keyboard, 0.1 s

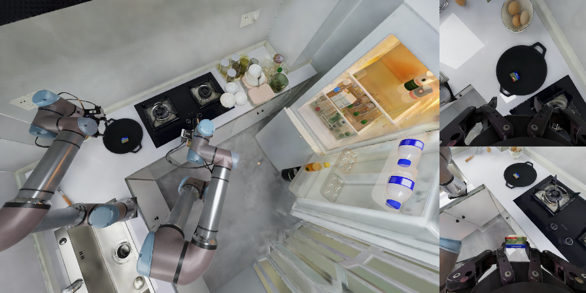R -102 862 238, -30 95 2, 12 2 99, 49. L -637 877 324, 17 98 -6, 9 4 100, 88. Camera 1114, 8 96 25, 100 -8 0

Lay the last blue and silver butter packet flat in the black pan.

R> a11 w3 j1 x41 L> d32 r11 s6 l1 x1
